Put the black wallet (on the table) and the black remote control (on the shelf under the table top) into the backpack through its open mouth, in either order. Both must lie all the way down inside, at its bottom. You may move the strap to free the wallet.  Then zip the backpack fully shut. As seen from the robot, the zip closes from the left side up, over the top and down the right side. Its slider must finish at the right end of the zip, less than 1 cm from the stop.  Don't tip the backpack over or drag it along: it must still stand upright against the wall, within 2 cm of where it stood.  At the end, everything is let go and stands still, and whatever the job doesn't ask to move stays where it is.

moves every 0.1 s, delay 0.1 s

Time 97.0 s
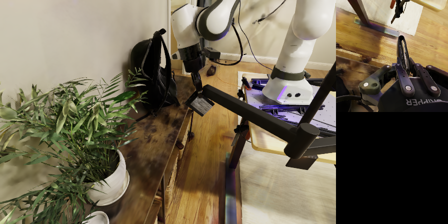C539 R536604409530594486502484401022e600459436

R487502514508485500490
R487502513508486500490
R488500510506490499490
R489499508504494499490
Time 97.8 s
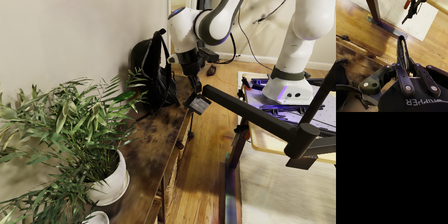C539 R535606412531595498518492402022e597461436

R493497505
R495498503
R497500501
hold
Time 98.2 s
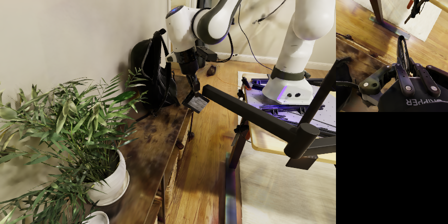C539 R533605413531595500520493402022e596461437

hold
hold
hold
hold
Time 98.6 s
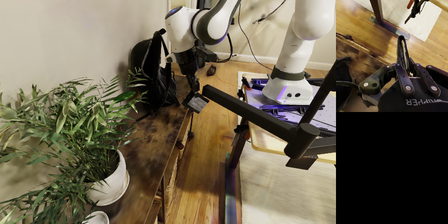C539 R533606413531595500520493402022e596461437

hold
R497502505503492500490
R494505510507485500490
R491508512509478500490
R489511512510476500490
R488512511510475499490
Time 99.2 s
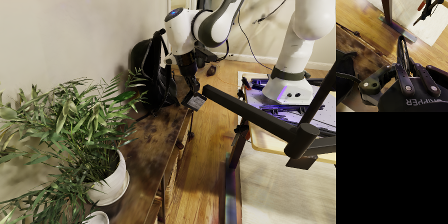C539 R531607417529595514537502407022e594463436

R487513512510475499490
R486513511510474498490
R485513510510474498490
R485512508510473498490
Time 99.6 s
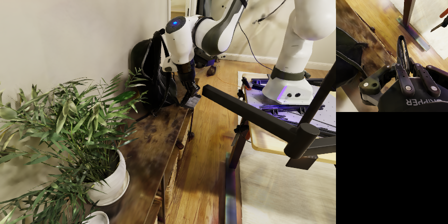C539 R527610421524592531557512419022e590465435

R484512507509473497490
R484512506509473496490
R484513505509472496490
R483514503509472496490
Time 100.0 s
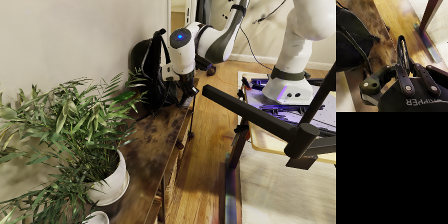C539 R523613424515587547576520438022e585468432

R483515501509472495490
R483515498509472495490
R482515496509472495490
R482516494509472494490
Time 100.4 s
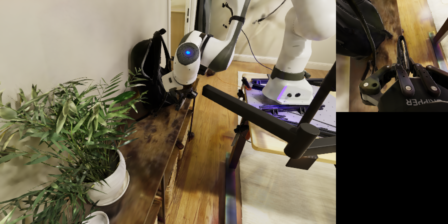C539 R517617426500580560591525466022e581473429

R482516493509472494490
R481517491509472494490
R481518489510472494490
R481520487510472494490
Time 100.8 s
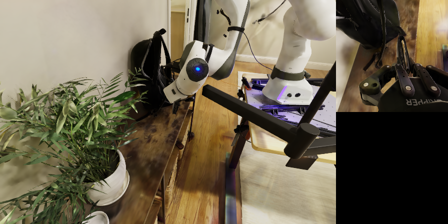C539 R511620425486574566596525491022e577476426

R481521485510472494490
R481522484510473493490
R481522483511473493490
R481523482511473493490
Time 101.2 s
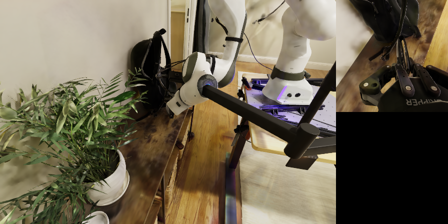C539 R504624421470567568595523520022e573481422

R481524480511473493490
R482525479511473493490
R483526479512473493490
R483527478512473493490
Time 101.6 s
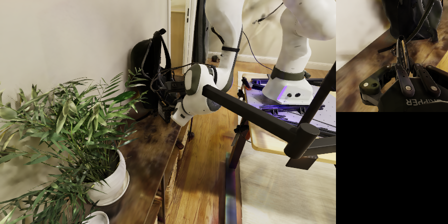C539 R496630416451559565585516550022e570488417

R484528478512473493490
R486529478512474493490
R489529480511477494490
R494524485508483494490
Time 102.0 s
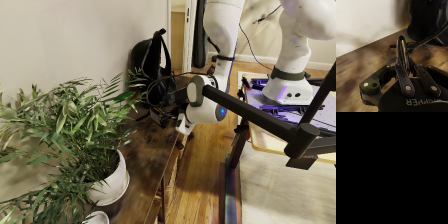C539 R490635410436552557570507572022e567494413

R499524490505490494490
R503523494503495495490
R505523497502497495490
R506522497501498495490
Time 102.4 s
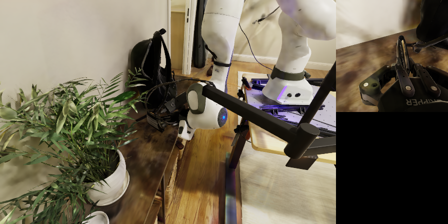C539 R488639408433551554564504576022e565498411

R507520498501498495490
R507518498501498495490
R507518498500499496490
R508518498500499496490
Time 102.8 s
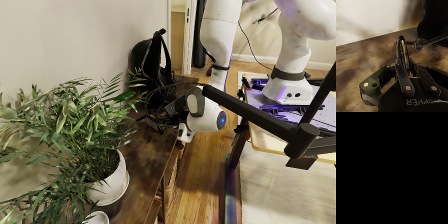C539 R488643408433551554564503577022e564501410

R508518497500499496490
R508516497500499496490
R508513497500499496490
R508511498500499496490
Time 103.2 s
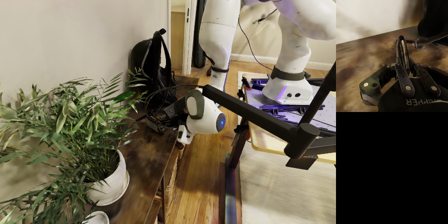C539 R488645408433551554564502577022e564503410

R508509498500499496490
R509508498500499496490
R509508498500499496490
R509508498500499496490
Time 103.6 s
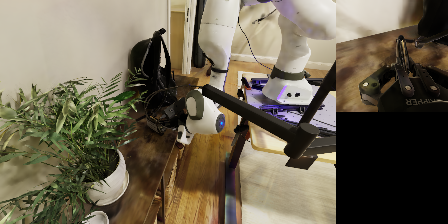C539 R488646408433551554564502577022e563504410

R507506499499499496490
R507506499499500497490
R507506499499500497490
R507506500499500497490
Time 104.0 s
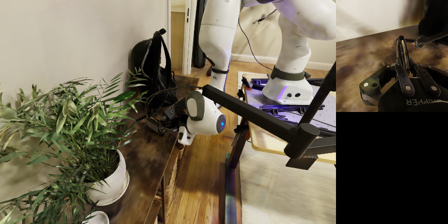C539 R488646408433551554563501578022e563504409

R507505500499500497490
R507505500
R507505500
R506505500
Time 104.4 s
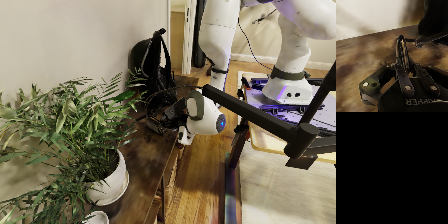C539 R488646407433551554563500578022e563504409

R506505500
R506505500
R506505501
R504504501
R501503502499501499490
R498502503
R497502503
R497502503500501500514
R497502503500501500512
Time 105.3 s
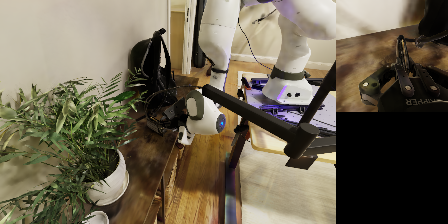C539 R488646407433551554562499578022e563504409

R498502503500501500512
R497500503500501501505
R494497503
R493495502
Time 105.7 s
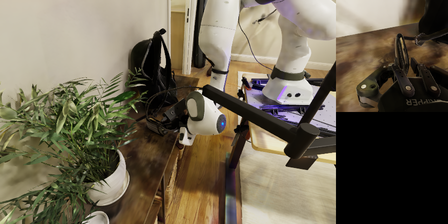C539 R489648408434552554562499578034e563505409

R494495501
R496496500
R498497500
hold
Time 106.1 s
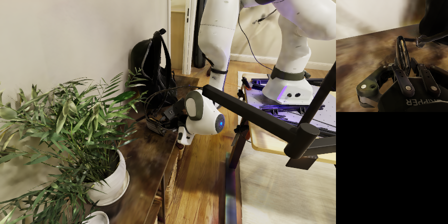C539 R488647408433552554563500578034e563505409

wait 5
R502499500497500496500
R504499499493499492500
R505499498490498488500
R506496498489497485500
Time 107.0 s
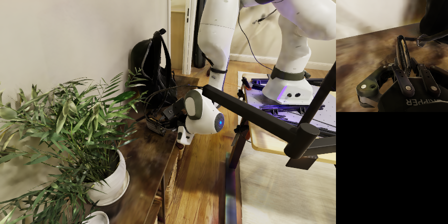C539 R487647407434554552563501578034e563504411

R508494499489496484500
R511493498489496483500
R512494498492496487500
R511494498495497491500
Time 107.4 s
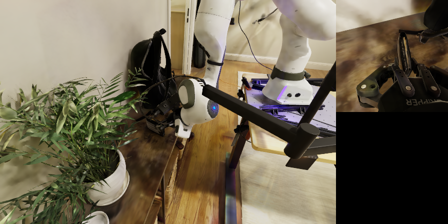C539 R487647407441568545561501579034e563500417

R511496497498497495500
R511498496499498496500
R510499496499498496500
R508498497499498497500
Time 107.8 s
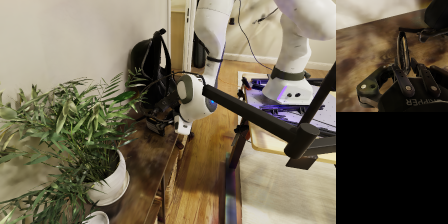C539 R488647407443571542561501580034e564498419

R506497499499498497500
R504496501
R502497502
R501498502
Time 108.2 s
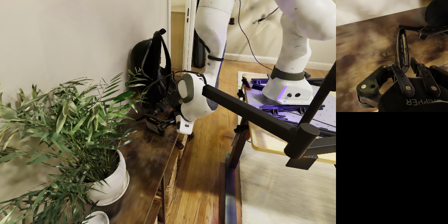C539 R490646406444572541559500581034e564497420

R500500500
hold
R500502499
R499502499
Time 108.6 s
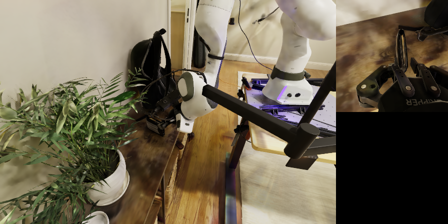C539 R490646407445573541559500581034e564496420

R499502500
R499502500
R499502500
R499502500
R499502500
R497504500
R495505500
R495505500500500501465
R495505500500500501465
R495505500500500501469
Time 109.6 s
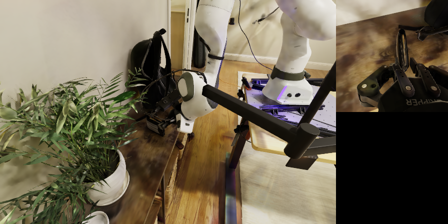C539 R490646407445573540559500581023e564496420

R495504500500500501477
R495504500500500501477
R495504500500500501478
R495504500
R495504500
R496504500
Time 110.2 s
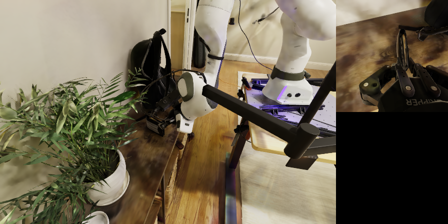C539 R489646407445573541559500581022e564496420

R497504500
R498504500
R499504500
R499504500
R499504500
R499504500
R499504500
R499504500
R500504500
R500504500
R500504500
R500504500
R500504500
R500504500
R501497500
R502490499
R511480502501499498490
R519470505502498497490
R533466512502496495490
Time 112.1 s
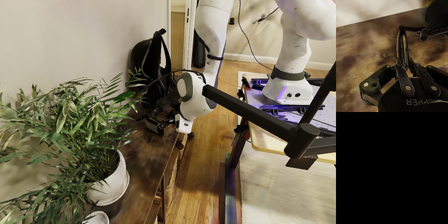C539 R489646407445573541559500581022e565495420

R545463518503495493490
R554463524503494491490
R546467522503495493490
R547468523503495493490
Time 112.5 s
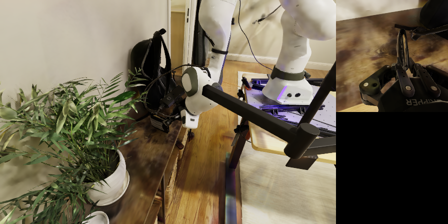C539 R497642410447575540556495583022e568490422

R548469524503494492490
R553469526504493491490
R544471522503494493490
R545472523503494494490
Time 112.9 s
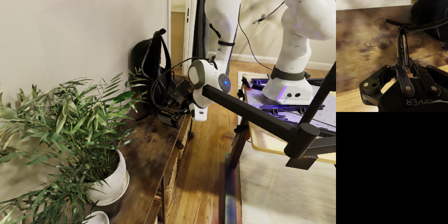C539 R507639416451577540552489585022e572483424

R547473524503493493490
R552474527503492492490
R544475523503493493490
R545476524503493493490
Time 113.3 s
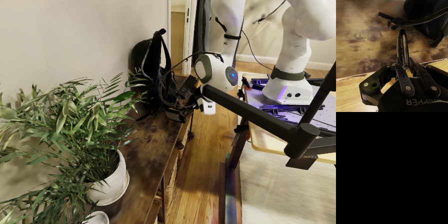C539 R519636422456580540547482587022e576477426

R546477525503492493490
R551479527503491492490
R543480523503493493490
R545482524503492492490
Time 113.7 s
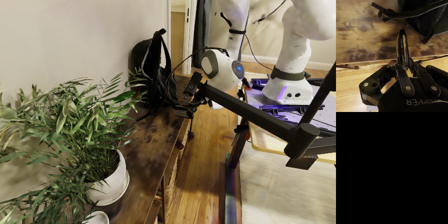C539 R527635428459582540541477588022e579474428

R546483524503491491490
R551486526503490490490
R543485522502492492490
R543488524502492491490
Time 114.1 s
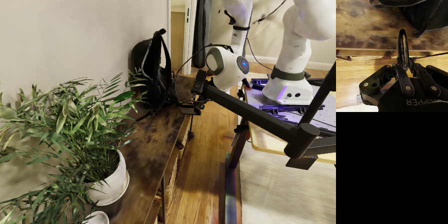C539 R538636434463584540532471590022e582471430

R544491524502491490490
R548494527503489488490
R540493522502492490490
R538498523501491489490
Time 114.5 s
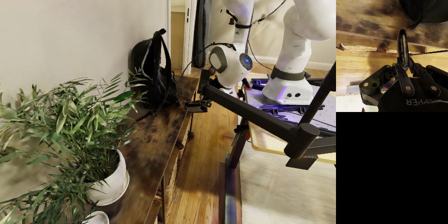C539 R547637441469586541522465591022e583471433

R537503524501490487490
R537508525501489486490
R536516528500489484490
R533523529499488483490
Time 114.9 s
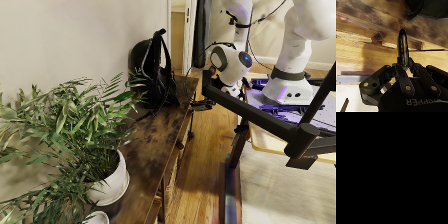C539 R556641450476588541509460591022e581473437

R527526527498488484490
R520532526498487485490
R515536524498487485490e475533516
R513538522498486485490e474536514
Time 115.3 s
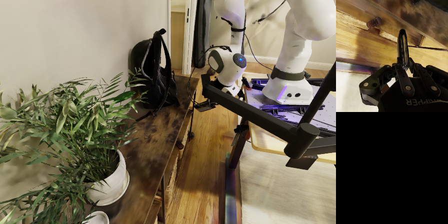C539 R561649459485591539492459591022e575480442

R508541519498484486490
R505543516498482487490
R503539511497483489490
R499540507498481490490
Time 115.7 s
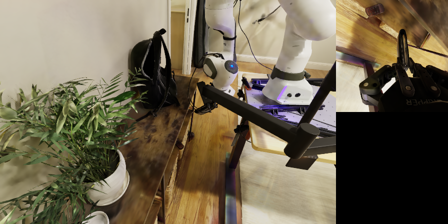C539 R562662466490592539474460588022e567492445

R495541504498479491490
R495531501498483493490
R493532499500481494490
R490533497501478495490
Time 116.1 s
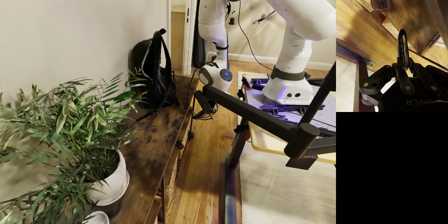C539 R560673468489592538458461582022e562503446

R488535495503474496490
R486537494505473497490
R488536493506472498490
R489535493507472499490
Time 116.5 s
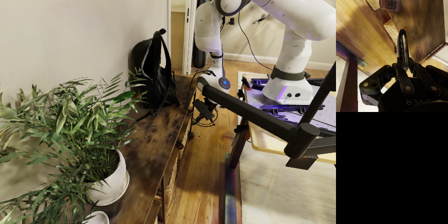C539 R556684468484591538439460569022e558514443

R490532494508472500490
R490529494508472500490
R489525494508472501490
R487522493509473502490
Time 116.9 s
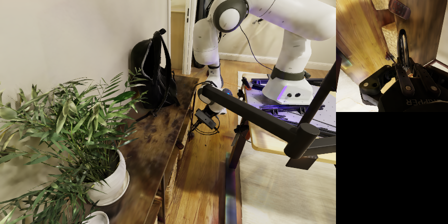C539 R553697466471587539422455543022e556528436

R484518491509473503490
R481515489509473503490e500522475
R477511485509473504490
R473507483509473504490
